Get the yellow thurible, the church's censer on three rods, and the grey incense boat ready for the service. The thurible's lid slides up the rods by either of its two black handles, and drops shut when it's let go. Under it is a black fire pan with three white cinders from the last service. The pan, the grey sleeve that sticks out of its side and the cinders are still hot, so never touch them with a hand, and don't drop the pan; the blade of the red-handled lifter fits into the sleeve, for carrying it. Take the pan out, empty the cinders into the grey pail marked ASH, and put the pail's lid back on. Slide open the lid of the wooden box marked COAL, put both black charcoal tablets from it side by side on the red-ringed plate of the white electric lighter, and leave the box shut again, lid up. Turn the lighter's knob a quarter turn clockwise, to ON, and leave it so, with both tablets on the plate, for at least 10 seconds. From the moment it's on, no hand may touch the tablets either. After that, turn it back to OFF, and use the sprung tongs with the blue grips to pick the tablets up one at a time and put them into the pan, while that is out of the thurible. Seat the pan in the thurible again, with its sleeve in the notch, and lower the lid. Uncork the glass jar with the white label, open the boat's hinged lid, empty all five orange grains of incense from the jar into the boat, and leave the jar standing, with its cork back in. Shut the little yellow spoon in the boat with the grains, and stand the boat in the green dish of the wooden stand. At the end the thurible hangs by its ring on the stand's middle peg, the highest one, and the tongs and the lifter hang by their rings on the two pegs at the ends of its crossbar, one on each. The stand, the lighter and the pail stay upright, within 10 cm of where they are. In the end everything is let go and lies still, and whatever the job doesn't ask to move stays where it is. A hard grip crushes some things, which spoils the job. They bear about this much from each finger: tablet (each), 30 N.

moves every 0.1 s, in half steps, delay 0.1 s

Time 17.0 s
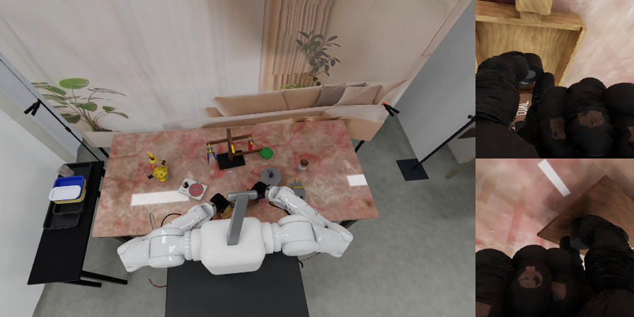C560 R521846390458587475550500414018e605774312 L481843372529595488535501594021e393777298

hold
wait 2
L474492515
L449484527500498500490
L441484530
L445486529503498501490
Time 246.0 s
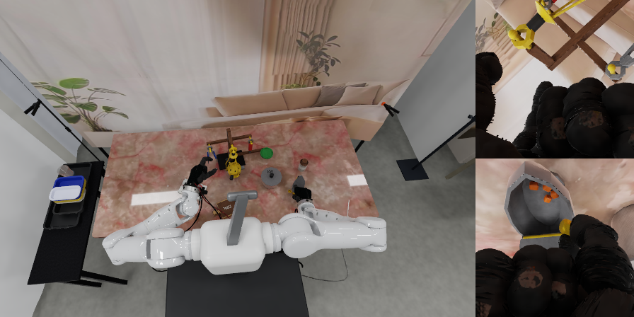C560 R581834390450578538447507416007e624736309 L470779404591495541458500591048e382764303

R532490502501534511498
R529490504502534513498
R524492504502534513498
R516498501500532513498
R507502501498530514498
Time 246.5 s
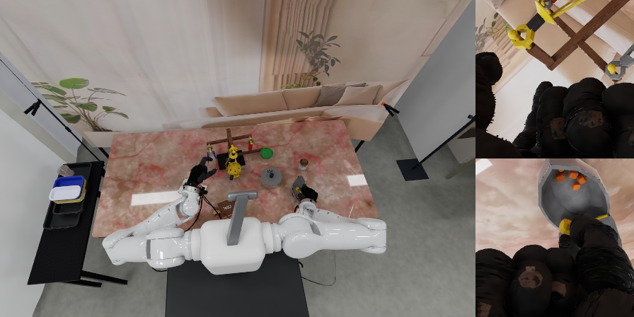C560 R590832391457573553423501437007e624738307 L470779404591495541458500591048e382764303

R501512502497524512498
R497518504498516510498
R497524504500510504498
R499522503
R496522500
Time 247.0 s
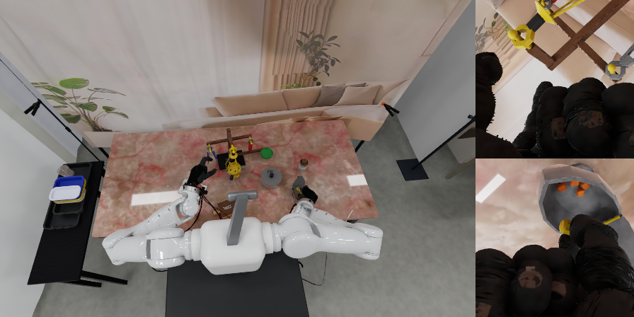C560 R591836391461571558414494450007e622745304 L470779404591495541458500591048e382764303

R498514501
R498512501
R498512501
R496516502
R496516502
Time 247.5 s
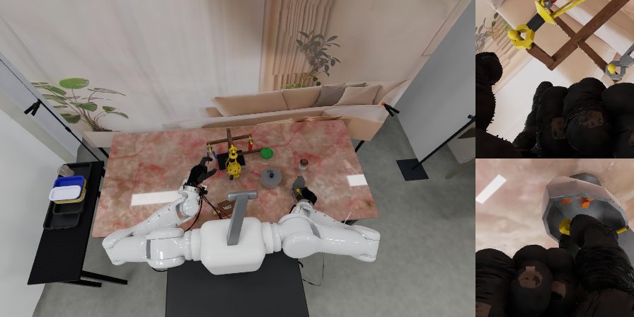C560 R591839391461571559414494450007e621749303 L470779404591495541458500591048e382764303

R496512502
R498506501501500502517
R498502501501500502517
R498502501500500500510
hold
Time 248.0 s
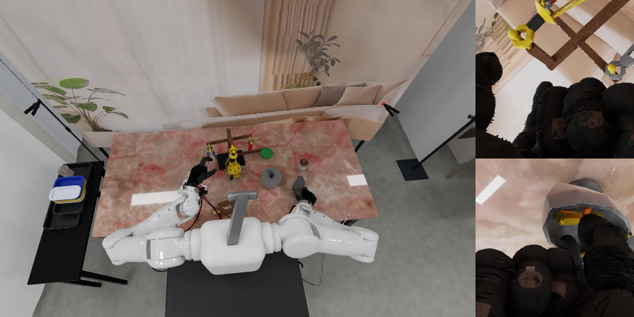C560 R591841391461571559414494450016e620751303 L470779404591495541458500591048e382764303

hold
hold
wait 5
R497470499500498500500
R496440497499496498500
R483430501497482490500
